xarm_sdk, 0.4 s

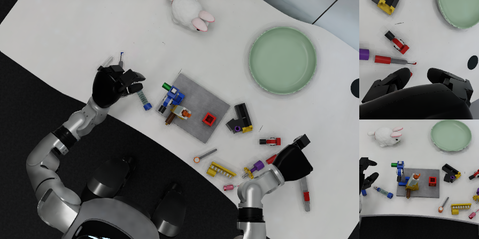R 405 -280 120, 41 -6 -91, 89 -20 41, 26, tips -10 58 134, -11 93 132, -47 33 64. L 358 161 150, 71 -57 -41, 48 -3 88, 29, tips 6 62 125, 8 99 131, 44 39 55. Camera 242 -26 1392, 6 4 -100, 50 -87 0
right.set_servo_cartesian([405.0, -279.7, 120.0, 155.7, -1.8, 78.2])
right.set_gripper_position(231)
right.move_thumb(-10.1, 57.8, 134.0)
right.move_index(-11.1, 92.7, 131.8)
right.move_middle(-46.7, 32.7, 64.2)
left.set_servo_cartesian([357.7, 160.8, 150.4, 115.2, 14.3, 58.2])
left.set_gripper_position(253)
left.move_thumb(5.9, 62.2, 124.8)
left.move_index(7.7, 98.6, 131.2)
left.move_middle(44.0, 38.6, 54.9)

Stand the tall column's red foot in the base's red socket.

right.set_servo_cartesian([335.5, -388.2, 79.6, 174.1, -16.2, 48.5])
right.set_gripper_position(197)
right.move_thumb(-10.1, 57.2, 134.1)
right.move_index(-11.4, 93.5, 132.0)
left.set_servo_cartesian([358.8, 164.6, 149.2, 115.4, 14.2, 59.1])
left.set_gripper_position(298)
